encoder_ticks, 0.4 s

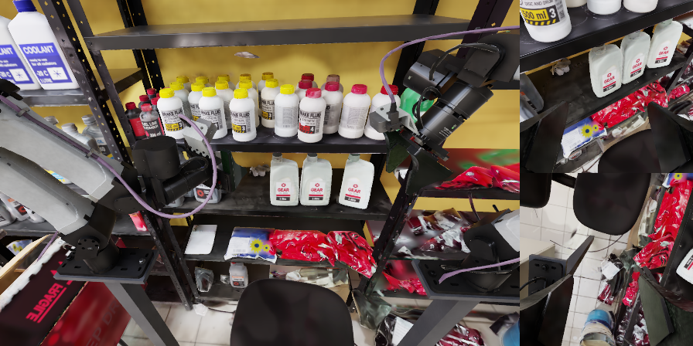R joints 34 62 61 -75 -30 -62, 120 -247 61, -10 54 -84, 98 18 -1, 69. L joints -73 69 14 51 -41 -3, 197 130 35, 84 -53 -5, -53 -85 1, 84. Camera -293 4 375, 80 8 -59, 7 -100 -4
2436,2753,2743,1200,1704,1341,69,1219,2828,2206,2626,1585,2012,84

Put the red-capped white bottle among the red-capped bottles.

2436,2753,2743,1200,1704,1341,70,1218,2831,2203,2606,1589,2010,83
